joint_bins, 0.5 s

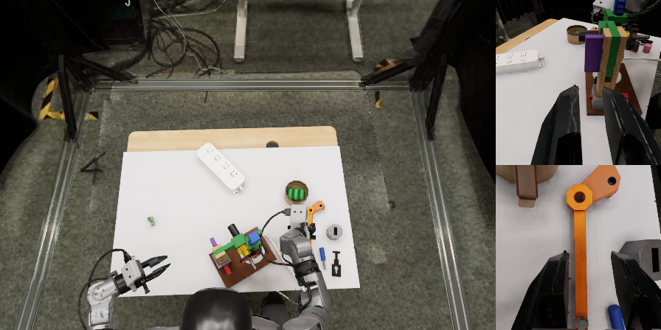R joints -30 -19 12 16 41 57 -47, 314 -237 71, 46 -43 -78, -17 -90 41, 31. L joints 22 51 18 -6 -39 -10 -68, 192 186 219, 47 -85 -25, -88 -48 0, 17. Camera 65 -42 1196, 38 0 -92, -3 -100 -1

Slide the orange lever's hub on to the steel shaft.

110 129 132 163 123 116 144 103 128 128 128 128 128 128 128 50
